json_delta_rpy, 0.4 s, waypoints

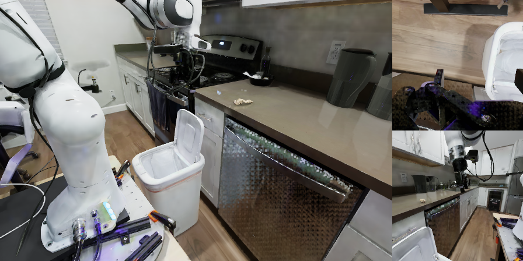R 366 70 116, -22 -11 -97, -5 99 -10, 88. Camera -21 -498 360, 54 68 -49, 78 -63 0

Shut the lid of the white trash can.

{"arm": {"position": {"x": 67.9, "y": 73.7, "z": -56.8}, "rotation": {"roll": 0.1, "pitch": -4.7, "yaw": 28.2}}}
